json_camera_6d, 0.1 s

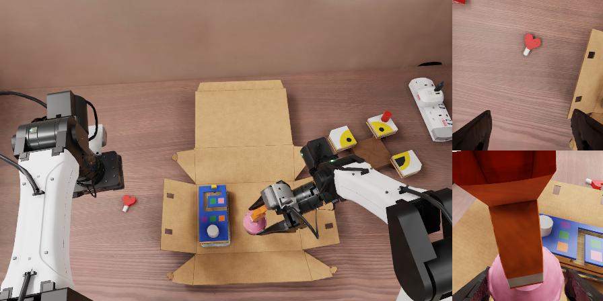R 72 154 820, -85 45 28, -30 -85 44, 51. L -247 68 751, -2 34 94, 98 -17 8, 60. Camera 898, -1 -49 -87
{"right": {"position": [0.072, 0.154, 0.820], "rotation": [-0.430, -0.288, -0.856, -0.302, -0.847, 0.437], "gripper": 0.051}, "left": {"position": [-0.247, 0.068, 0.751], "rotation": [-0.187, -0.924, 0.335, 0.982, -0.169, 0.083], "gripper": 0.060}}

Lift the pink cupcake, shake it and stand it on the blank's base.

{"right": {"position": [0.064, 0.182, 0.851], "rotation": [-0.458, -0.359, -0.813, -0.291, -0.804, 0.518], "gripper": 0.011}, "left": {"position": [-0.246, 0.069, 0.751], "rotation": [-0.188, -0.923, 0.335, 0.982, -0.170, 0.084], "gripper": 0.060}}
